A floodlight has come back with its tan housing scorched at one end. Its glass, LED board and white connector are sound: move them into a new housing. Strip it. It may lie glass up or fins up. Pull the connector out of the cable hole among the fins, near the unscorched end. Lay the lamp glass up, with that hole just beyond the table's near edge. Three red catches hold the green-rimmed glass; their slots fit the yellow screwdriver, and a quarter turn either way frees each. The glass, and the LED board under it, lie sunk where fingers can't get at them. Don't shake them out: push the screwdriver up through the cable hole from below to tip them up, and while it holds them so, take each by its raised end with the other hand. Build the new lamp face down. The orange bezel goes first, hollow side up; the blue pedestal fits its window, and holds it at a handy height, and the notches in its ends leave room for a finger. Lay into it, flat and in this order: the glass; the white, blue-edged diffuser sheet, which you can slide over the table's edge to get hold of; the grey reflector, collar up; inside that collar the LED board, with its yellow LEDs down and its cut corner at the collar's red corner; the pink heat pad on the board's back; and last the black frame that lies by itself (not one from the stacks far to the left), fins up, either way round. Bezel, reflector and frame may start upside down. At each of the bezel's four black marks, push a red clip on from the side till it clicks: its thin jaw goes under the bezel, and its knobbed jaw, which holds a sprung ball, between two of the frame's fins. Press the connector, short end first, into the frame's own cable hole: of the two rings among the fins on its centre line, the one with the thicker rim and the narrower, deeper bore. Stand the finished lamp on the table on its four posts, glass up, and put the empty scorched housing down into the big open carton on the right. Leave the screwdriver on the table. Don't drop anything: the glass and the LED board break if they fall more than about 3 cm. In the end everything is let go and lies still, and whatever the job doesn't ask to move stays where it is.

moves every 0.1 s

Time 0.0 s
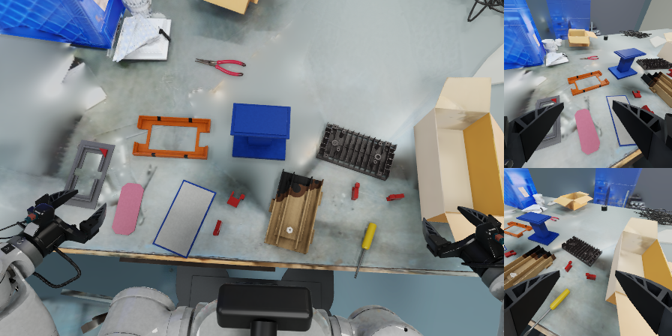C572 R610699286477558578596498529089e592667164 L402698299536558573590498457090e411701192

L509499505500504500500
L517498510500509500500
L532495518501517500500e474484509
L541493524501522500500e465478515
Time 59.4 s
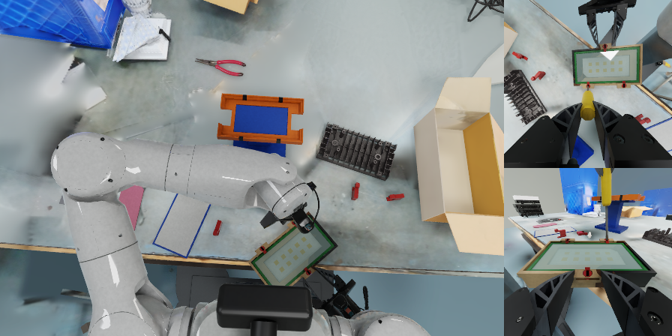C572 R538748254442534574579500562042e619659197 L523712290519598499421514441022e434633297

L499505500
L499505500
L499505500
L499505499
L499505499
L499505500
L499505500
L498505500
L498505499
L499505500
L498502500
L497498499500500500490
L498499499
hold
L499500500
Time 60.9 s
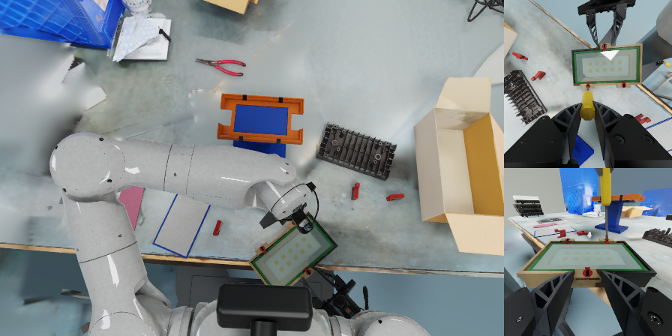C572 R538748254442534574579500562042e619659197 L523712290519598499421515441022e433632296

L499501500
L499502500
L499502500
L499503500
L499503500
L499505500
L499506500
L499506500
L499506500e500498499
L499506500e500498499
L499506500
L499506499
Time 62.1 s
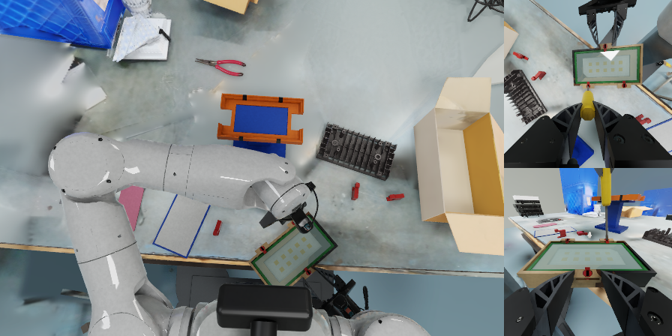C572 R538748254442534574579500562042e619659197 L523712290519598499421515441022e433631296

L499506499
L499506499
L499506499
L499506499
L499506499
L499506499
L499506499
L499506499
L497498499
L496490499
L496487500500501500490
L499486503500502498490
L501498503
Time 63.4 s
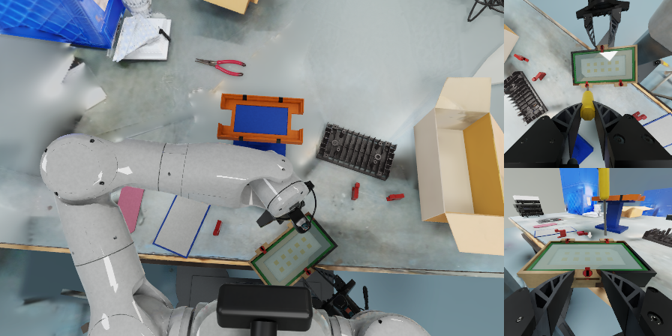C572 R538748254442534574579500562042e619659197 L522708290519598498420514442022e432630295

L503509502
L502509501
L501503500
hold
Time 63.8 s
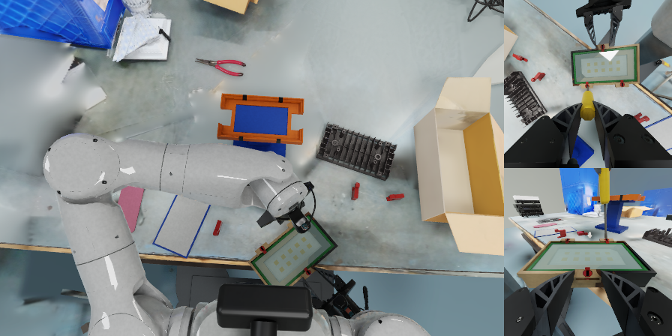C572 R538748254442534574579500562042e619659197 L522711290520598497420514442022e432631296

hold
L502500502
L503500503
L502501502
L501502501
L501502500
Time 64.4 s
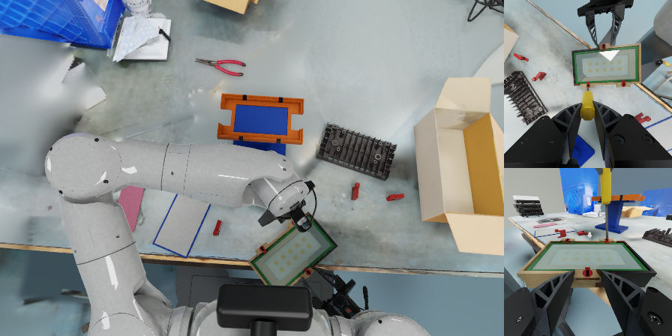C572 R538748254442534574579500562042e619659197 L523711290520598498420515442022e432631296

L501502500
L501502500
L501502500
L501503500
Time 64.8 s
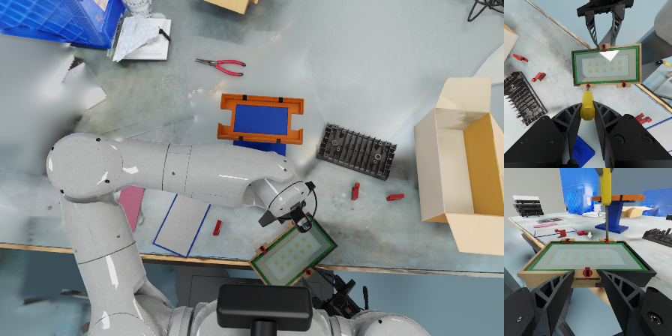C572 R538748254442534574579500562042e619659197 L523711290520598498420515442022e432631296

L501503501
L500503501
L501504501
L501504501
L500504500
L500504500
L500504501
L500504501
L500504500
L500504500
L500504501
L500504501
L500504500
L500504500
L500504501
L500504501
L499500500
L499497499
L499498500
hold
L500500500
hold
L500501500
L500502500
L500503500
L500503500
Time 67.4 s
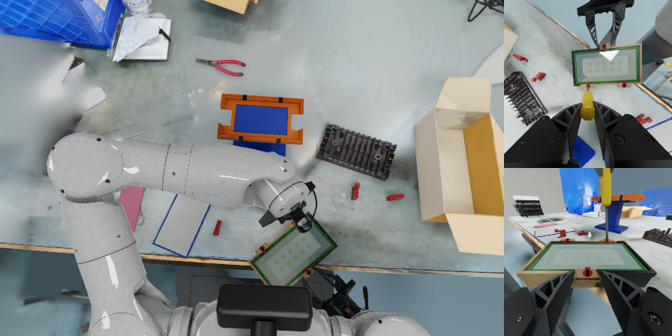C572 R538748254442534574579500562042e619659197 L523712290520598498420515442022e432632296

L500504500
L500505500
L500505500
L500505500
L500505500
L500505500
L499505500
L499505500
L500505500
L500505500
L500505500
L500505500
L500505500
L500505500
L500505500
L499501500
L499498500501500499490
L499498500
hold
L500500501
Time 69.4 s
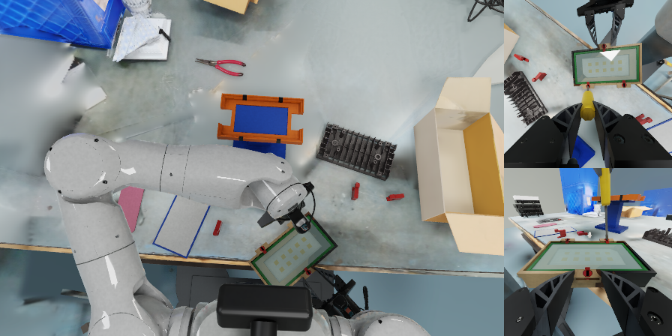C572 R538748254442534574579500562042e619659197 L523712290521598498420516442022e432632296

L500501501
L500502501
L500503500
L500503500
L500503500
L500505500
L500506500
L500506500
L500506500
L500506500
L500506500
L500506500
L500505500
L500506500
L500506500
L500506500
L500506500
L500506499
L500506499
L500506500
L499502499
L499498498501500500490
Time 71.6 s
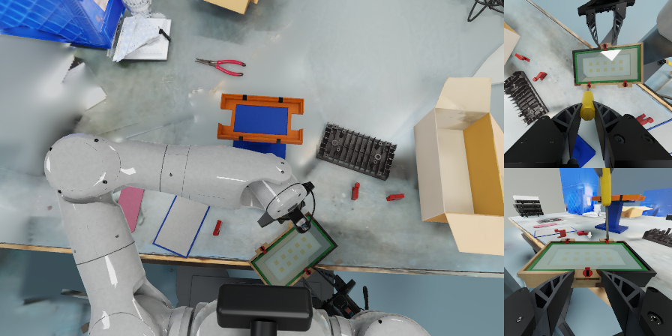C572 R538748254442534574579500562042e619659197 L523712290521598499420517442022e431632296

L499498498
hold
L500500500
L500501500
L500502500
L500503500
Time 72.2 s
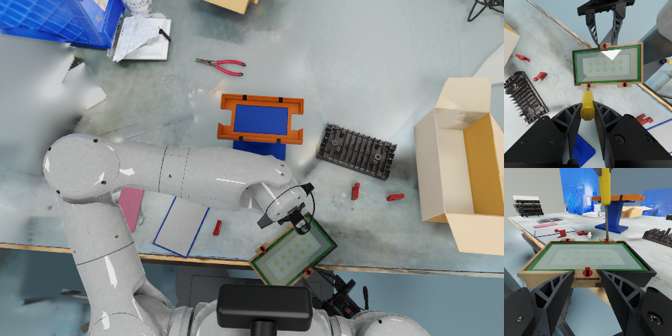C572 R538748254442534574579500562042e619659197 L523712290521598500420517442022e431632296

L500503500
L500503500
L500504500
L500506500
L500505500
L500505500
L500505500
L500505500
L500505500
L500505500
L500505500
L500505500
L500505500
L500505500
L500505500
L500505500
L500505500
L500501499
L500497498501500499490
L500498498
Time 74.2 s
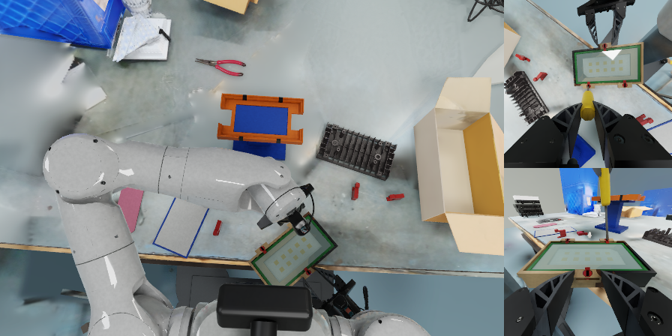C572 R538748254442534574579500562042e619659197 L523712290522598500420518442022e431632296

hold
hold
L500501500
L500502500
L500503500
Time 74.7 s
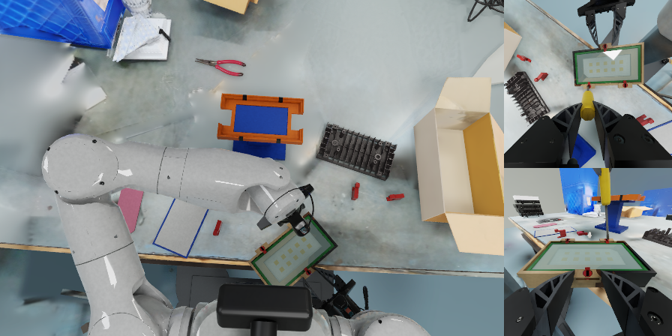C572 R538748254442534574579500562042e619659197 L523712289522597501420519443022e431632296

L500503500
L499504500
L499504500
L500505500
L500505500
L500505500e503497500
L499505500e503497500
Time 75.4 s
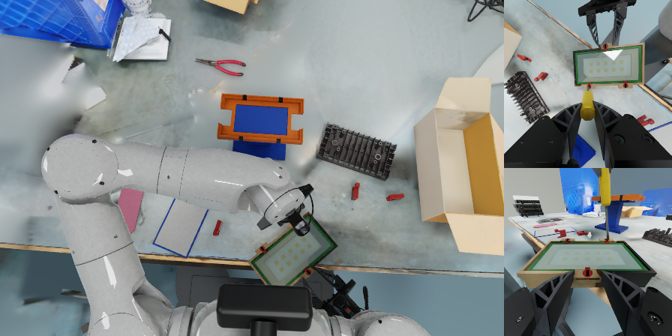C572 R538748254442534574579500562042e619659197 L523712290523597501421519442022e431631295

L499505500
L499505500
L499505500
L499505500
L499505500
L499505500
L499505500
L499505500
L499505500
L499505500
L498499500
L497493499
L497489500499500501490
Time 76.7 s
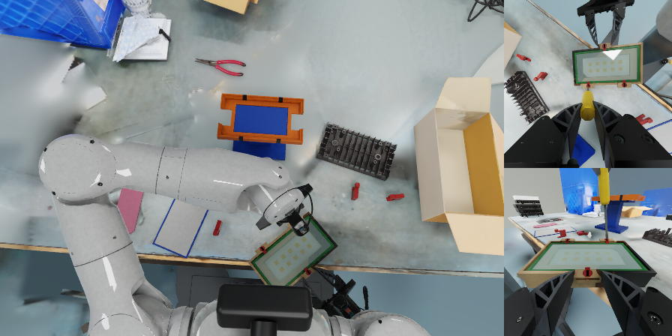C572 R538748254442534574579500562042e619659197 L522711289522598500420518442022e430630295

L498486501
L501491504498500501490
L503497505
L504505504
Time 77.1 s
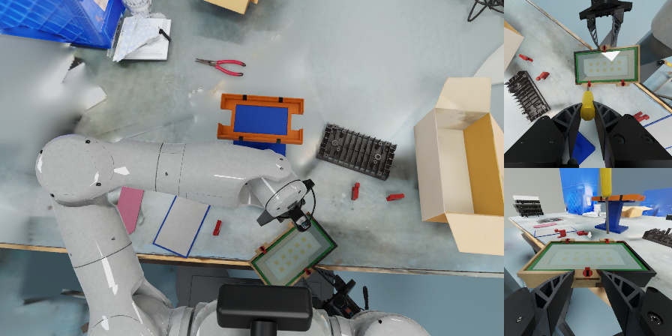C572 R538748254442534574579500562042e619659197 L522707291521598499420517442022e431628294

L502512500
L501510499
L500505499
hold
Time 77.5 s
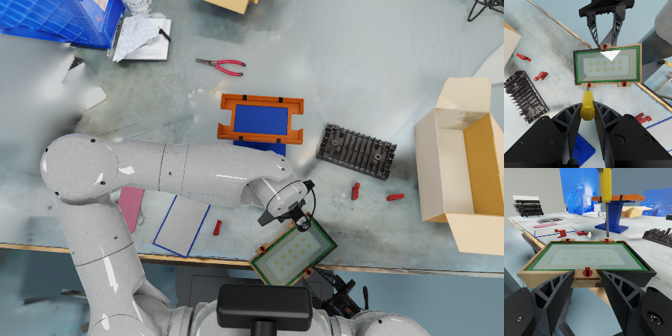C572 R538748254442534574579500562042e619659197 L523710291521598499420516442022e432630295

hold
L500503498499500501490
L500504497
L500504498
L500503499
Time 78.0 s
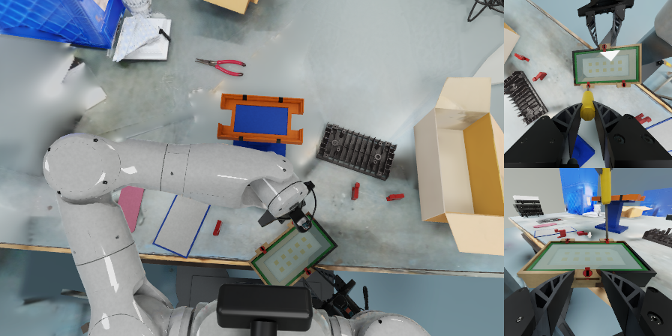C572 R538748254442534574579500562042e619659197 L523711290520598498420515442022e432630295

L501503500
L501503500
L500503500
L500502500
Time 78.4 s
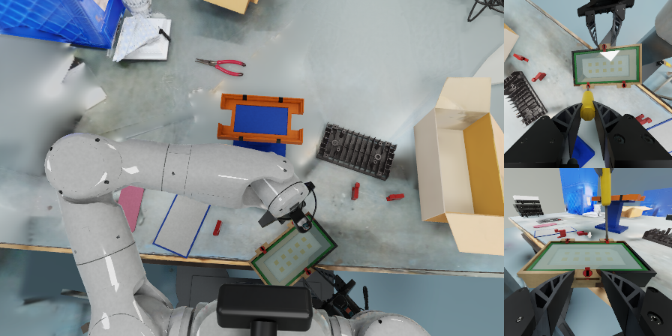C572 R538748254442534574579500562042e619659197 L523712290520598498420515442022e432630296

L500503500
L500503500
L501504500
L501505500
L501505500
L500505500
L500505500
L500505500
L500505500
L500505500
L500505500
L500505500
L500505500
L500505500
L500505500
L500505500
L500505500
L500501499
L499498499
hold
hold
L500500500
L500501500
L500502500
L500502500
L500503500
L500504500
L500505500
L500506500
L500506500
L500506500
L499506500
L499506500
L500506500
L500505500
L500505500
L500506500
L500506500
L500505500
L500505500
L500506500
L500506500
L499502500
L499498501
hold
hold
L500501500
L500502500
L500502500
L500503500
L500503500
L500504500
L500505500
L500506500
L500506500
L500506500
L500506500
L500506500
L500506500
L500506500
L500506500
L500506500
L500506500
L500506500
L500506500
L500506500
L500506500
L500502499
L501498498
L501499498
hold
hold
L500501500
L500502500
L500503500
L500503499
L500503499
L500505500
L500506500
L500506499
L500506499
L500506500
L500506500
L500506499
L500506500
L500506500
L500506499
L500506500
L500506500
L500506499
L500506500
L500506500
L500502500
L499498500
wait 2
L500501500
L500502500
L500502500
L500503500
L500504500
L499504500
L499505500
L500506500
L500506500
L500506500
L500506500
L500506500
L500506500
L500506500
L500506500
L500506500
L500506500
L500506500
L500506500
L500506500
L500506500
L498498500
L497490500
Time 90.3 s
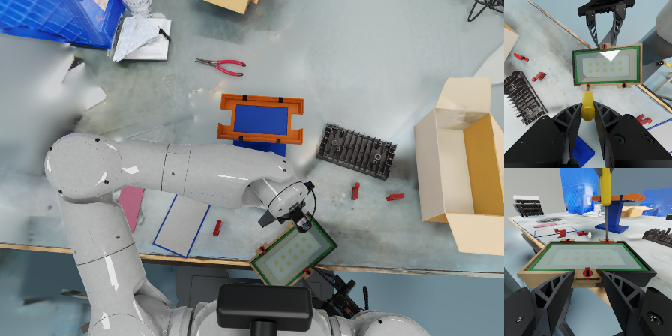C572 R538748254442534574579500562042e619659197 L522711290520598498420515442022e432630296

L497487500
L500487502
L502499501
L504510501
